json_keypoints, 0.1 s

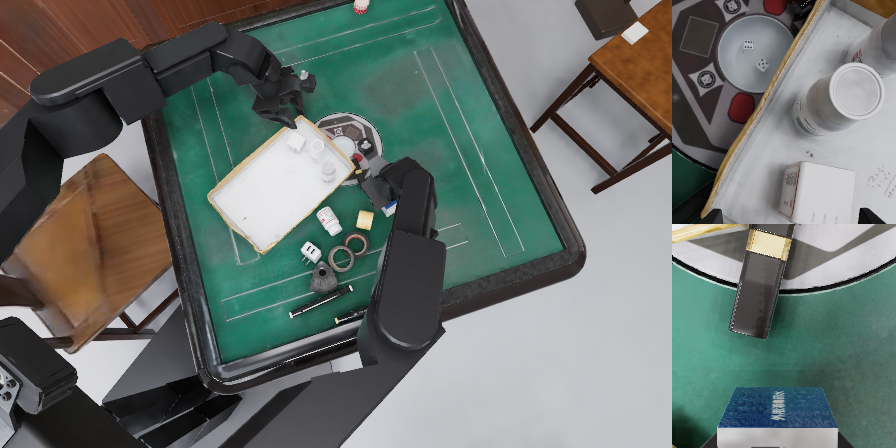R 595 -94 56, 9 24 -97, 94 -33 1, 33. L 600 142 131, 11 -48 -87, -93 -35 7, 50. Camera 292 -211 926, 20 16 -97, 60 -80 -1
{"right": {"points": [583.7, -122.2, 172.4, 569.6, -84.8, 56.1, 620.0, -102.7, 56.5]}, "left": {"points": [586.4, 199.3, 235.3, 567.3, 129.4, 133.5, 632.2, 153.9, 128.3]}}

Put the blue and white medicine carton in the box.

{"right": {"points": [586.7, -123.6, 177.6, 576.5, -85.9, 61.7, 620.9, -102.3, 62.2]}, "left": {"points": [586.3, 199.3, 235.1, 567.0, 129.3, 133.4, 632.5, 154.0, 128.2]}}
